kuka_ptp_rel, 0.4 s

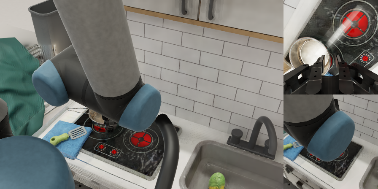R joints -192 -78 152 -171 -83 42, 355 92 37, 14 10 -98, -79 -58 -17, 24. Camera -151 -222 581, 73 32 -61, 40 -92 0

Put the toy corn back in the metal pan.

PTP_REL {A1 0.10, A2 -5.94, A3 -0.75, A4 6.52, A5 -0.04, A6 0.10}
GRIP(54.0)
